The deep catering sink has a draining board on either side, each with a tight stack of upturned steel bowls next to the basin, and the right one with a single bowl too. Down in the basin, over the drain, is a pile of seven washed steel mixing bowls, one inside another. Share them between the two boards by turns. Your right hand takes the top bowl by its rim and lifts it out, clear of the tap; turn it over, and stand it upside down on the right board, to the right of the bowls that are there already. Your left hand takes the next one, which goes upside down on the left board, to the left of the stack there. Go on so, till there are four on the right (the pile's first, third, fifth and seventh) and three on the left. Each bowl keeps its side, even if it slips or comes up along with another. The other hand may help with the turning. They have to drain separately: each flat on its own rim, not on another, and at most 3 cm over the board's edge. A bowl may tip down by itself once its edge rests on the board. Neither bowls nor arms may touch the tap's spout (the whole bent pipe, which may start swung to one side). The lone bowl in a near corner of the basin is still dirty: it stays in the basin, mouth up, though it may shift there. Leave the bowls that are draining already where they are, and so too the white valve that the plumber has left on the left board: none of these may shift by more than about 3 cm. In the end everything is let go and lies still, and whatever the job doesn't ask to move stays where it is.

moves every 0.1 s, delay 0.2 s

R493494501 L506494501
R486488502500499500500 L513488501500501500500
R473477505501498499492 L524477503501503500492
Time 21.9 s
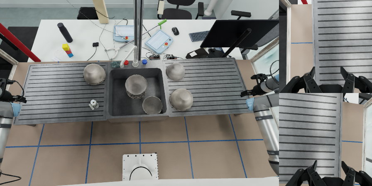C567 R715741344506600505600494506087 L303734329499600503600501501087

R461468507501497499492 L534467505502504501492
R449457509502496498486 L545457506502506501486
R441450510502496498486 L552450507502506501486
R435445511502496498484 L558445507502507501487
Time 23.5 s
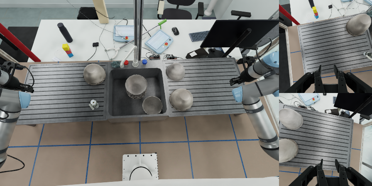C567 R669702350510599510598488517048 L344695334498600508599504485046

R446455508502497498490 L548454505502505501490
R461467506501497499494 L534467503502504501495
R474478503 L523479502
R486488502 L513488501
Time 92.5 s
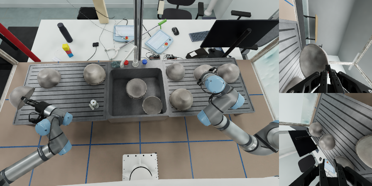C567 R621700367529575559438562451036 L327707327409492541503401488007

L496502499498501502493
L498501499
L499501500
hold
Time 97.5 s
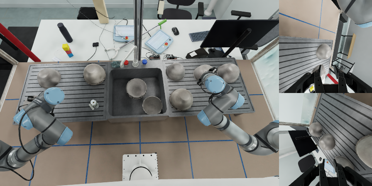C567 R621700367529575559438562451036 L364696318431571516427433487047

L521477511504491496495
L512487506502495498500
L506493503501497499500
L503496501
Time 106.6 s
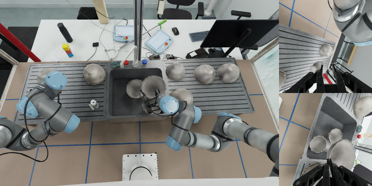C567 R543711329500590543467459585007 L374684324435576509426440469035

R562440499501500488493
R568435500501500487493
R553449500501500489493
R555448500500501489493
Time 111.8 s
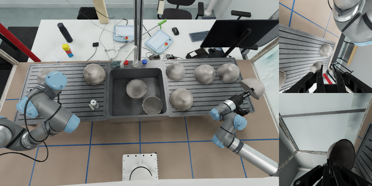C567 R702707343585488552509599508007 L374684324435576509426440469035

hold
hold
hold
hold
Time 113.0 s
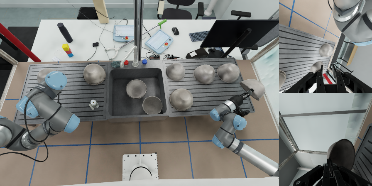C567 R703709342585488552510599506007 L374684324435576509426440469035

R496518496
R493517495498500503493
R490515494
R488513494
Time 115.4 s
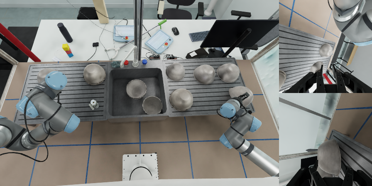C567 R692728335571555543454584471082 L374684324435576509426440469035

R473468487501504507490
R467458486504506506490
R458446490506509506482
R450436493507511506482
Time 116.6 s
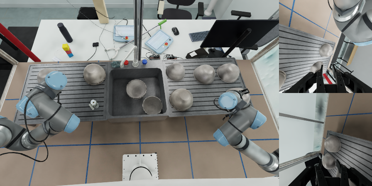C567 R665697331568564536436575487054 L374684324435576509426440469035

R457454516506508505488
R458457518506508505493
R468467515504506504495
R478478510503504503495
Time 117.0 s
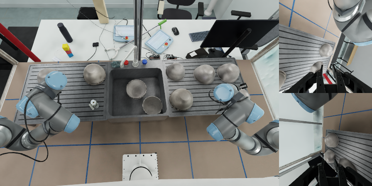C567 R653684335568565534432573496040 L374684324435576509426440469035

R488487506502503501500
R494493503
R497496502
R499497501
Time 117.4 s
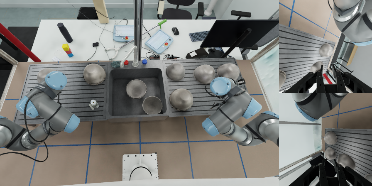C567 R647679337567566533430571500036 L374684324435576509426440469035

R499498501
hold
hold
hold
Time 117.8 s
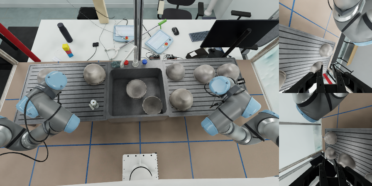C567 R646678338568566532430571501036 L374684324435576509426440469035

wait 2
L502500501
L505503504502499499500
L511506510505498498500
L520511517508497497500
L529517524510496496500
L538522531513494495500
L547527537515493494500
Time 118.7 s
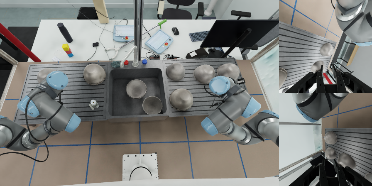C567 R646678338568566533430571502036 L376685326436576511426442466035

L556533541518491492500
L564538544520490490500
L573543545521488488500
L580547545523487485500
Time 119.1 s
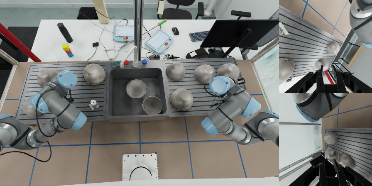C567 R646677338568566533430571502036 L387691334439577517426451455035

L588552544523485483500
L594556541523484481500
L600559538523483479500
L604561533522482477500
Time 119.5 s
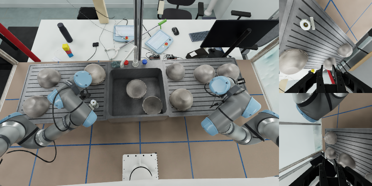C567 R646677338568566533430571502036 L405702345445580525427469439035

L608563527522481476500
L611565521520480474500
L613565515519479473500
L613565508517479472500
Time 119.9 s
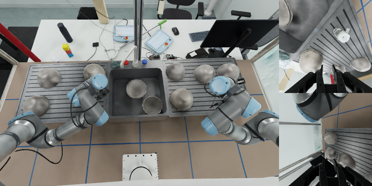C567 R646678338568566533430571502036 L429717355456583534434495425035

L612564502515478471500
L610563496513478471500
L607560490511478471500
L602557486509479471500
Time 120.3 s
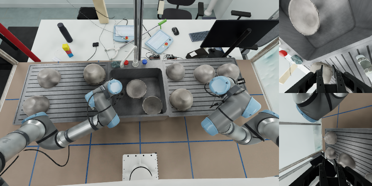C567 R646677338568566533430571502036 L455732358468586540450521416035

L597553482507480472500
L590549479505481474500
L582545477503482476500
L574540476502483478500
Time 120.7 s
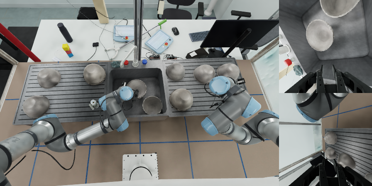C567 R646677338568566533430571501036 L480746356482588543472538412035

L564534477501485481500
L554528479501487484500
L543522482500490487500
L532516487500493490500
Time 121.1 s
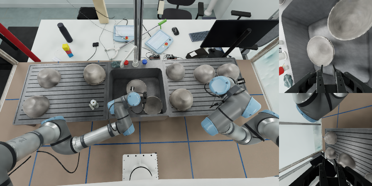C567 R646677338568566533430571501036 L498756351492590544493543410035

L521510491500496494500
L513506494500498496500
L507503497
L504501498
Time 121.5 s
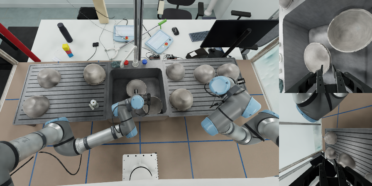C567 R646677338568566533430571501036 L506760348497590544503544410035

L503501498
L502501499
L502501499
hold
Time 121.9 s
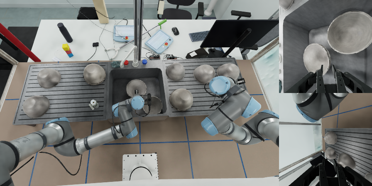C567 R646677338568566533430571501036 L507761347498590544504544410035

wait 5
L501504501
L502509502499500501500
L502514503
L503517504
L502519505
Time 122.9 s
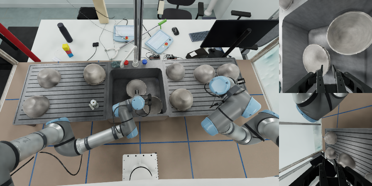C567 R646677338568566533430571501036 L508762348498590544504544410035

L502519507
L501517507
L500515506
L500511505500500500464
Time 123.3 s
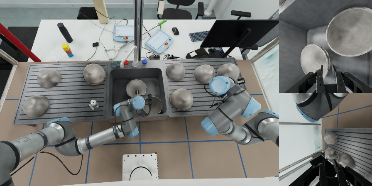C567 R646677338568566533430571501036 L508766349497590543504543410035

L500508504500500500464
L500506503500500500464
L500504502
L500502501500500500480
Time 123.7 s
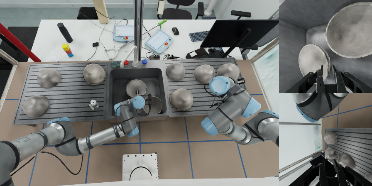C567 R646678338568566533430571501036 L508769350497590543504543410027

L499500501500500500492
L499490499500499500493
L499481497500499500493
L499465492
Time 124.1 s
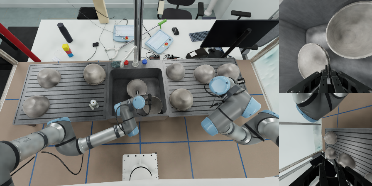C567 R646677338568566533430571501036 L509770350498590543504543410007

L500450488
L499437479
L498428471
L493423466
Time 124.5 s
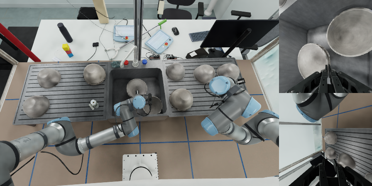C567 R646677338568566533430571502036 L508763348497590543504543410007

L489420462
L478422461500500501493
L468425460500500503493
L456430462500500505493
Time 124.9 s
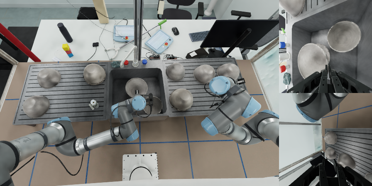C567 R646677338568566533430571502036 L507745341497590543505543410007

L446435464500500508493
L439438469500500510493
L451454478500500508493
L448454481500500509493
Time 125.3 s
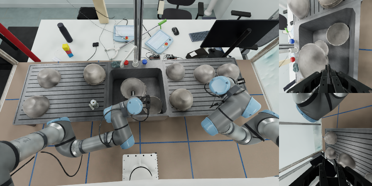C567 R646677338568566533430571502036 L499728332494590543503543410007

L446452486500500509493
L441446489500500510493
L437440494500500511493
L436435497501500511493
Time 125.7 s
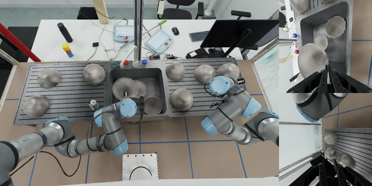C567 R646677338568566533430571502036 L486716326487590543500543410007

L451450498500500508493
L450449500500500508493
L449447500500500509493
L443442502500500510493
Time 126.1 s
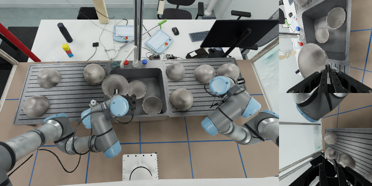C567 R646677338568566533430571502036 L473704325480588543496543410007

L439437503501499511493
L437437505501499511493
L437437506501499511493
L443444506500500509493
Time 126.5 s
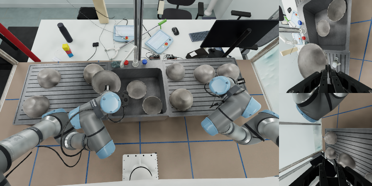C567 R646677338568566533430571502036 L459689325472586543492542410007

L449450506500500508493
L464464504500500506493
L476476503500500504493
L486487501
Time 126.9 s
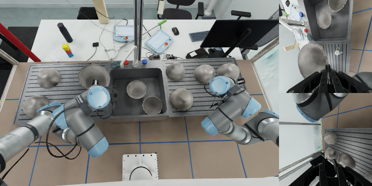C567 R646677338568566533430571502036 L446676327465583543489542410007

L493493501
L496496500
L498498500
hold
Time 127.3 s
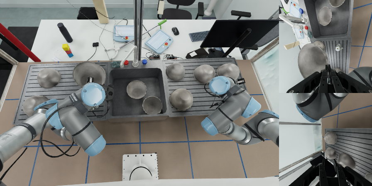C567 R646677338568566533430571502036 L441672327463582542488541410007

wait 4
L497503501499500502493
L488511502498502507493
L473522504494505516493
L455536506490509527493
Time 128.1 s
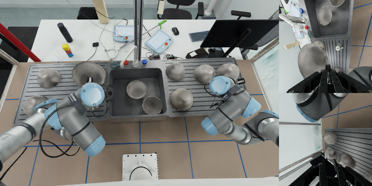C567 R646677338568566533430571502036 L441671327462582543488541410007

L437547506485513538493
L422555505479517549493
L410558503473521558493
L402557501467525565493
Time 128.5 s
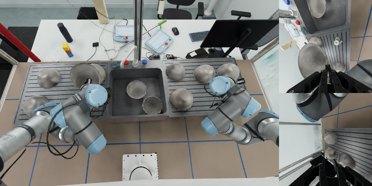C567 R646677338568566533430571502036 L431678328450577540475531408007

L400553499460527571493
L401547498455529574493
L408540498450529576493
L417534499448528576493
